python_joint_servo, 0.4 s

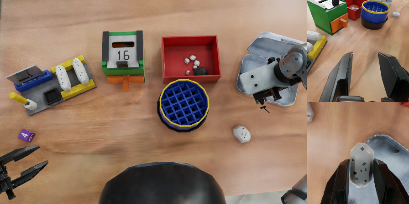R joints -86 -69 93 37 23 -21 70, 297 -255 59, -5 17 -98, 97 22 -1, 25. L joints 46 62 44 -8 -60 -6 -79, 147 247 151, 48 -81 -34, -85 -53 7, 32. Camera 113 16 689, 25 -1 -97, -4 -100 0
right.servo_j([-1.494, -1.205, 1.629, 0.637, 0.406, -0.362, 1.216])
right.gripper.move(0.025)
left.servo_j([0.806, 1.081, 0.772, -0.138, -1.042, -0.108, -1.381])
left.gripper.move(0.032)

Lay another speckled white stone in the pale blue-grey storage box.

right.servo_j([-1.456, -1.202, 1.594, 0.688, 0.562, -0.094, 1.172])
right.gripper.move(0.000)
left.gripper.move(0.031)
